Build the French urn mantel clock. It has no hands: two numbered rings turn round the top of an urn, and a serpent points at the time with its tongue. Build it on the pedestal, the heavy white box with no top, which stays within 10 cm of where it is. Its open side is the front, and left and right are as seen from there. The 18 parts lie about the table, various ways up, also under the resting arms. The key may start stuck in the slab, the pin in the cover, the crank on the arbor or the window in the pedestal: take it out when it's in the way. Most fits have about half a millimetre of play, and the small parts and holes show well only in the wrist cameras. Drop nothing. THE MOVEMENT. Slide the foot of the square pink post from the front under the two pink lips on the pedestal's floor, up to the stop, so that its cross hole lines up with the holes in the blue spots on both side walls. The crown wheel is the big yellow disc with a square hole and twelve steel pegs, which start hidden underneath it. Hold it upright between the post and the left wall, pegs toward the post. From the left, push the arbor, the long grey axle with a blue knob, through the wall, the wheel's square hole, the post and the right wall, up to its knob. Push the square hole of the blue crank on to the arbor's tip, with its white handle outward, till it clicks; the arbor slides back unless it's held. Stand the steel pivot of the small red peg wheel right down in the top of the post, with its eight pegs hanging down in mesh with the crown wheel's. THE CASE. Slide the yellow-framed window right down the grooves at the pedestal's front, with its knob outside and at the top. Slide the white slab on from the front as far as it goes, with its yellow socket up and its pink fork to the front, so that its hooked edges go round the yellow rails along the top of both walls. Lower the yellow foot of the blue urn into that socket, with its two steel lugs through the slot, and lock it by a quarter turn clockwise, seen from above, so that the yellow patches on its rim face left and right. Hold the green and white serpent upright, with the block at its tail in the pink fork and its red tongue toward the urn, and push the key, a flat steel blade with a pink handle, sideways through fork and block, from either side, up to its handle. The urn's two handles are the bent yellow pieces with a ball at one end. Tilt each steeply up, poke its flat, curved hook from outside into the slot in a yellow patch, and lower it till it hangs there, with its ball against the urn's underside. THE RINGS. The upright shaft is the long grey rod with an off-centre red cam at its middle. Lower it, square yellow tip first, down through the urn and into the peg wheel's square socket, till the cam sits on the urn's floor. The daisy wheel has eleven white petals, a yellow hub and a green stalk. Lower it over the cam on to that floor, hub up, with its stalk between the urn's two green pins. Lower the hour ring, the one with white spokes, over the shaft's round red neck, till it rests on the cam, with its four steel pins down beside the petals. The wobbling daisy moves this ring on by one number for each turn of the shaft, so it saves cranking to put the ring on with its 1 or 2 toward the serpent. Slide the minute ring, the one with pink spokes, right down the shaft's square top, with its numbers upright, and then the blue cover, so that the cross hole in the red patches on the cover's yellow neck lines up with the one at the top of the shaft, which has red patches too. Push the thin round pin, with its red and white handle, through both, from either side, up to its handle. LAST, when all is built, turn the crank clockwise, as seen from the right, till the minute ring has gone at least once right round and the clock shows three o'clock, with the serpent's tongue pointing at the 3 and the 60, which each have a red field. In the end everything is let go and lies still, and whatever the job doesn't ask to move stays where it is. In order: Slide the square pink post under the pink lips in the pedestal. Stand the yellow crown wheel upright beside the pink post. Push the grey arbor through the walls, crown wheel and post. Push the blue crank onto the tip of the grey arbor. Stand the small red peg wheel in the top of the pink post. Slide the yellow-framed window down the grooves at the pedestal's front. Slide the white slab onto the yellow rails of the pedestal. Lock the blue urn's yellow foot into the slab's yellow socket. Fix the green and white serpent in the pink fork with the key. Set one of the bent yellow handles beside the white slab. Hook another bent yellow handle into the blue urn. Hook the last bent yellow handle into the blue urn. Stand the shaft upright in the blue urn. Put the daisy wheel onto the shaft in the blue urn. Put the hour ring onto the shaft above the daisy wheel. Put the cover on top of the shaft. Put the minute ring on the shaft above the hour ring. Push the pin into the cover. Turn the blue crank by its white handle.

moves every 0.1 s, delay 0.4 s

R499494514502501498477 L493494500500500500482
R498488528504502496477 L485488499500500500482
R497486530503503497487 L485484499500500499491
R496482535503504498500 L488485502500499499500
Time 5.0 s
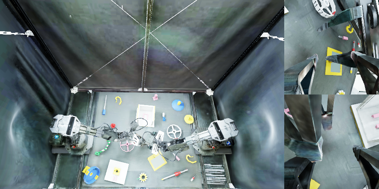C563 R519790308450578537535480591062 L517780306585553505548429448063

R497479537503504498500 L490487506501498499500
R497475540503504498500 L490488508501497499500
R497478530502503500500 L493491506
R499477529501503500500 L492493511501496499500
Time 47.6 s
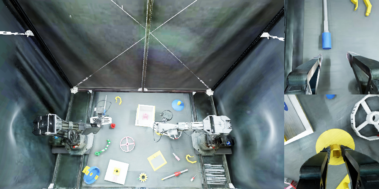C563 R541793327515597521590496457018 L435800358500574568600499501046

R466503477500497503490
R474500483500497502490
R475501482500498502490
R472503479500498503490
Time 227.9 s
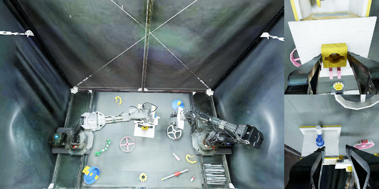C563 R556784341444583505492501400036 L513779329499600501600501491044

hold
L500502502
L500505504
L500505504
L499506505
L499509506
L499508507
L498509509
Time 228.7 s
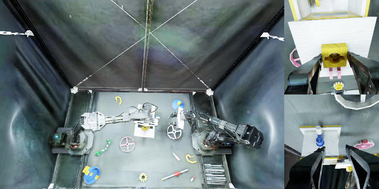C563 R556784341444583505492501400036 L513779329499600501600501490044

L498510511
L498509511
L498508509
L498507507
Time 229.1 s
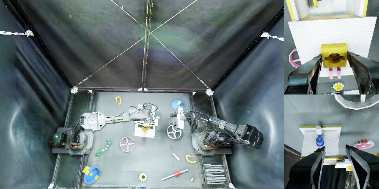C563 R556784341444583505492501400036 L514779329501600501599499489044

L497507506
L498507506
L498505505
L498503502
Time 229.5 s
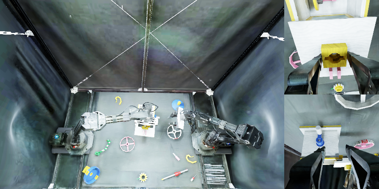C563 R556784341444583505492501400036 L514780330500600501599500490044

L499502501
hold
hold
hold
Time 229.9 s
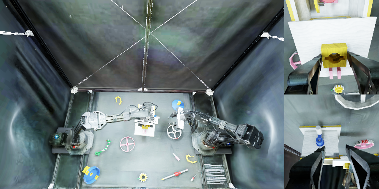C563 R556784341444583505492501400036 L514781332500600501600501491044

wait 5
L500500501
L500500502
L500500503
L500500505
L501500506
L501500506
L501500506
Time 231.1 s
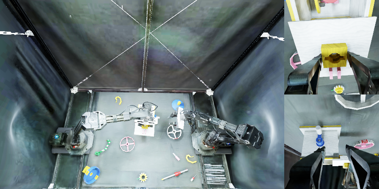C563 R556784341444583505492501400036 L513782332499600501600501490044

L501500508
L501500508
L501500509
L501500509
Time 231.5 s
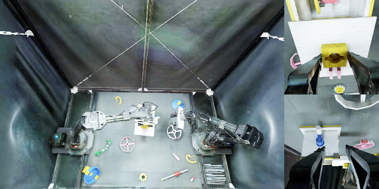C563 R556784341444583505492501400036 L513782332499600500599501490044

L501500509
L501500509
L501501508
L501500508
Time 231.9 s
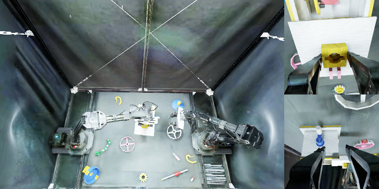C563 R556784341444583505492501400036 L514782333499600500599501489044

L501500508
L501500508
L501501508
L501501507
L501500508
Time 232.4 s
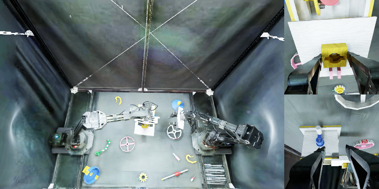C563 R556784341444583505492501400036 L514782333499600500599501489044

L501500507
L501500508
L501500508
L500501508
L501500507
L501500508
L501501508
L501501507
L500501508
L500501508
L501501508
L501501507
L500501508
L501501507
L500501508
L500501507
L500501508
L501501507
L501501507
L501501506
L501501507
L500501506
L501501506
L500501507
L500501506
L501500507
L501501506
L500501506
L500500506
L500500506
L500499506
L499500507
L500500506
L500500506
L500500505
L500499496
L499499496
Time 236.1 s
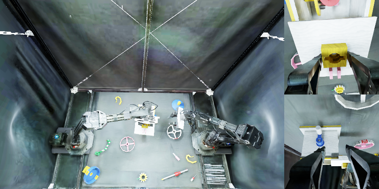C563 R556784341444583505492501400036 L514782334499600500599501490044

L499499496
L499499496
L500499495
L500499496
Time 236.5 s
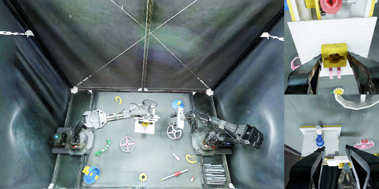C563 R556784341444583505492501400036 L514782336500600501600500491044

L499499496
L499499496
L500500496
L499499496
L499499497
L500500497
L500499498
L500500498
L500499498
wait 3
L500499503500500500507
L501499507
L501500512
L502500515
L504500518
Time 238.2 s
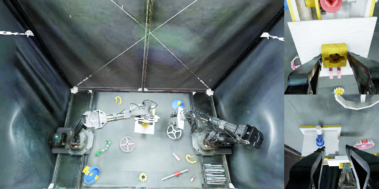C563 R556784341444583505492501400036 L514782336499600501600501491044

L504501522
L503502521
L503501522
L504501521501498498500
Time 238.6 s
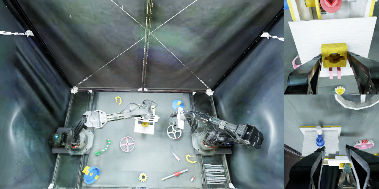C563 R556784341444583505492501400036 L513781336498600500599502490044

L504501522501498498500
L504501522501498498500
L504501521501498498500
L504500522501498498500
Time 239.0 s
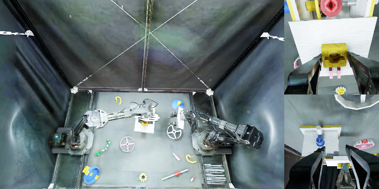C563 R556784341444583505492501400036 L514781338498600499599502489044

L503501518501498498500
L503501518502498498500
L503501517502498498500
L503501518502498498500
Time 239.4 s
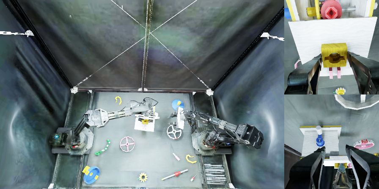C563 R556784341444583505492501400036 L514781341498600499599502489044

L503501517502498498500
L503501518502498498500
L502501515501498498500
L502501507
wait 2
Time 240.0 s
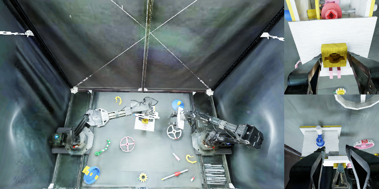C563 R556784341444583505492501400036 L514781343498600500599502489044

hold
L500501503
L501501507
L501500511
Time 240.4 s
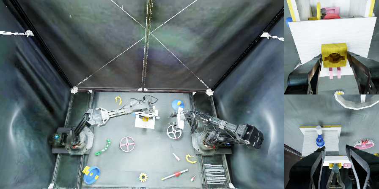C563 R556784341444583505492501400036 L514781346499600500600501490044

L502500515
L502501517
L502500517
L502499516
L501499516
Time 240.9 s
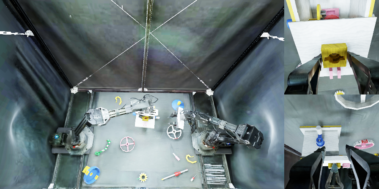C563 R556784341444583505492501400036 L515782347499600500599501490044

L501500513
L501500511
L501500509
L501499507
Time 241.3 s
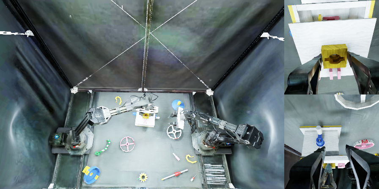C563 R556784341444583505492501400036 L515782352499600500599501490044

L501500509
L501500510
L501500508
L501500507
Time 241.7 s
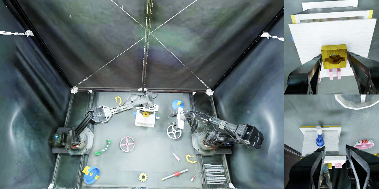C563 R556784341444583505492501400036 L515782355499600500599501490044

L500500505
L500500504
hold
L500500503
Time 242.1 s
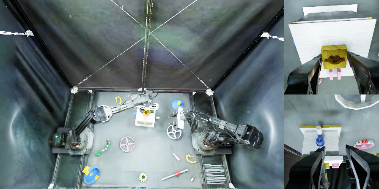C563 R556784341444583505492501400036 L516782357499600500600501490044

hold
hold
L500500502
L500500503
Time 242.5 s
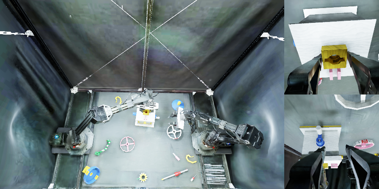C563 R556784341444583505492501400036 L516782359499600500599501490044

L500499504
L501500504
L500500503
L501499503
L500500504
L500500504
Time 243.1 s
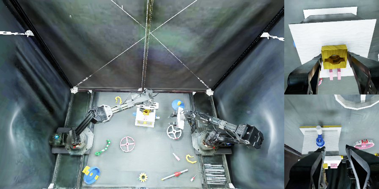C563 R556784341444583505492501400036 L516782359499600500599501490044

L500500504
L501500503
L500500503
L500499504
L500500504
L501500503
L500500504
L500499504
L500500504
L500500503
L501500503501500499514
L500500504501500499512
L499500501500500500507
L499500496
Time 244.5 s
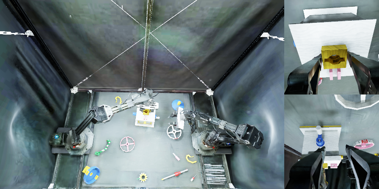C563 R556784341444583505492501400036 L516782359499600500599501490044

L500500494
L501500494
L501491495
L501482496
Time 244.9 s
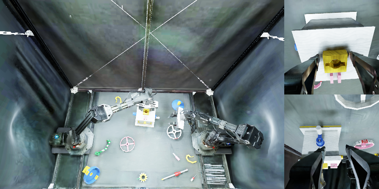C563 R556784341444583505492501400036 L516782362500600501600500491055

L502471497
L503464498
L496475484499502502485
L489487469497504505485
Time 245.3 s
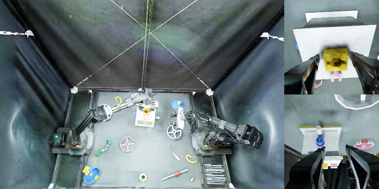C563 R556784341444583505492501400036 L515781361499600500600501491055

L489494466497504505491
L486490464497505505500
L482490463497504505500
L478491462497504506500
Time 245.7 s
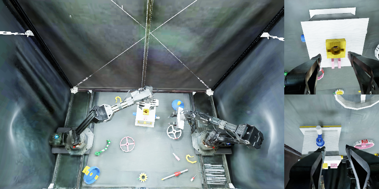C563 R556784341444583505492501400036 L514773359496600499599504490045

L484492472498503504500
L483492472498503504500
L478493470498503506500
L475493465498504507500
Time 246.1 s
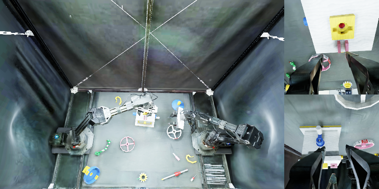C563 R556784341444583505492501400036 L509773347488599495598511483040

L482493472498503505500
L483496471498504505500
L480497469498504506500
L477498465498505507500
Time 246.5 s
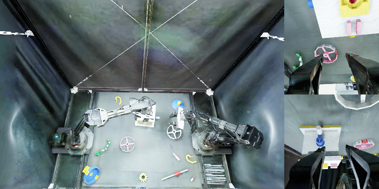C563 R556784341444583505492501400036 L504772339482598493596516479040

L483498472498504505500
L483499471499504506500
L481500469499505507500
L478502463498506508500
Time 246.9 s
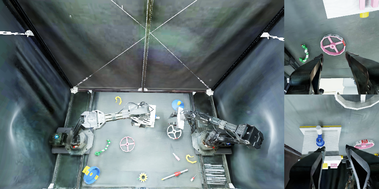C563 R556784341444583505492501400036 L497772327472596491593524472040

L485500471499505505500
L484500472499505506500
L481501470499505508500
L478503464499507509500
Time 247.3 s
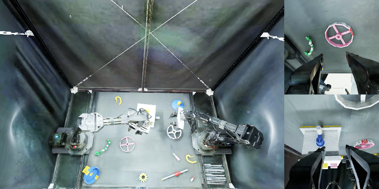C563 R556784341444583505492501400036 L491774317464593491588531465040

L484501471500506506500
L484501471500506506500
L480503471500506508500
L477505466500508510500
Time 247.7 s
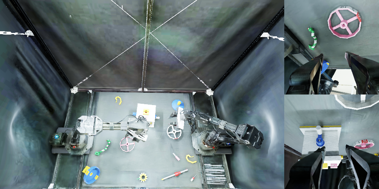C563 R556784341444583505492501400036 L486775306456589492582537457040

L482503473501506507500
L481504473501506508500
L478506472502507510500
L474508468502508511500
